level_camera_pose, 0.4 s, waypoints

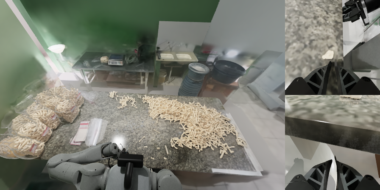R 98 1189 179, -16 58 80, 98 0 20, 11. L -96 1082 217, 52 84 -13, -2 -14 -99, 11. Camera 1112, 1 73 68, 100 -1 0
R525797295484558580598500520011 L476771304552584487498486401011

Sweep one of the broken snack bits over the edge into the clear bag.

R525797295483557580598501521000 L475772305552584487499485401011
